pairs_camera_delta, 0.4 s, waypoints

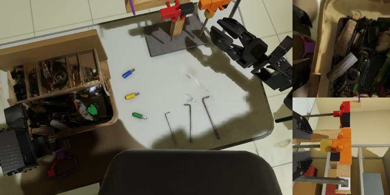R 230 -229 710, -72 -68 16, 70 -69 18, 22. L -308 179 740, 0 23 97, 93 -37 8, 46. Camera 780, 0 -23 -97

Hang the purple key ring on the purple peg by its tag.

R: grip=+1 | L: position x=-2 y=+8 z=+36 rotation rx=+1.0 ry=-0.5 rz=-0.8 grip=+1
